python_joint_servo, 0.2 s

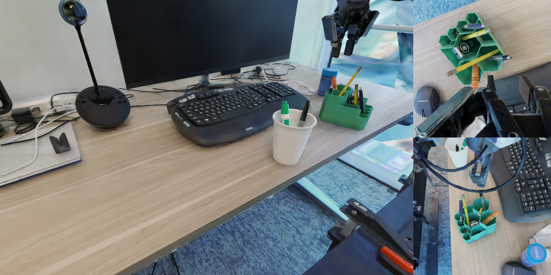R joints -21 24 9 -107 -9 130 8, 615 -151 202, -3 -5 -100, 27 96 -5, 35. Camera 254 455 330, 75 -40 -53, -49 -87 -3
arm.servo_j([-0.372, 0.424, 0.161, -1.865, -0.161, 2.268, 0.147])
arm.gripper.move(0.035)

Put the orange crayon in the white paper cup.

arm.servo_j([-0.433, 0.682, 0.172, -1.500, -0.145, 2.116, -0.103])
